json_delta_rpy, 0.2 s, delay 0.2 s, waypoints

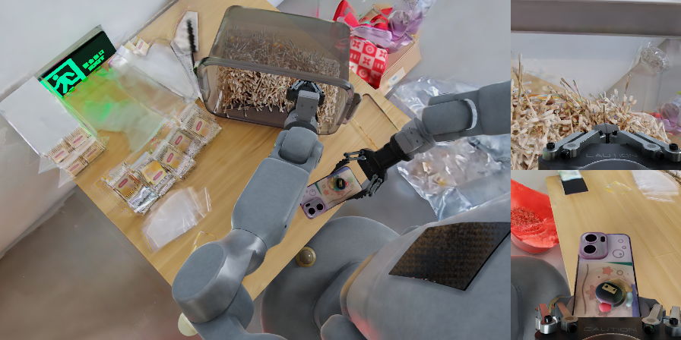R 214 -163 61, 22 67 -70, 95 -30 1, 75. L 472 -318 106, 49 -74 -46, -83 -56 1, 1. Camera 220 135 994, 18 -19 -97, -71 -70 0

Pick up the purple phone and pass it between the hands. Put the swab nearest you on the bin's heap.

{"right": {"position": {"x": 4.1, "y": 11.5, "z": -0.2}, "rotation": {"roll": 0.1, "pitch": 0.5, "yaw": 4.8}, "grip": 0.58}, "left": {"position": {"x": 0.7, "y": 1.1, "z": -0.8}, "rotation": {"roll": 0.1, "pitch": -0.1, "yaw": 0.0}, "grip": 0.00}}
